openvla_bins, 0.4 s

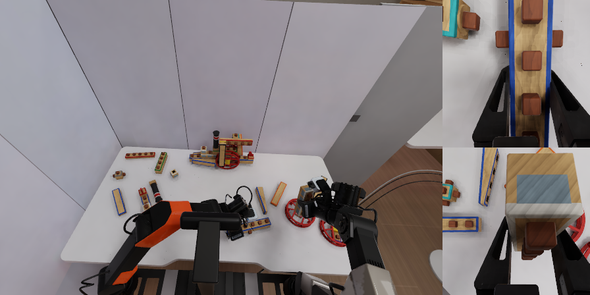R 305 198 681, -19 -1 98, 97 -14 19, 31. L 82 340 765, 44 54 72, 24 70 -67, 31. Camera 808, 4 -69 -72

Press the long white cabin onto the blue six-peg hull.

128 128 128 128 128 128 0 128 134 134 128 128 128 0
